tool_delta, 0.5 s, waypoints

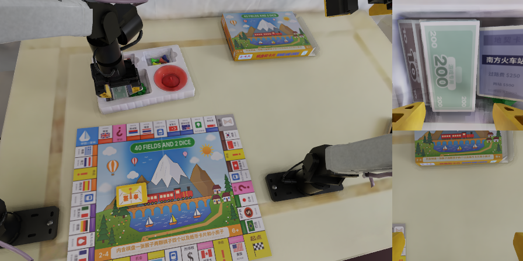R 344 257 417, -6 89 46, 99 -2 15, 94. L -161 516 373, -1 100 3, 95 0 30, 57. Camera 558, 9 89 45, 100 -10 0

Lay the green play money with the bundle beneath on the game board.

R500500500500500500500 L496498511500497500499
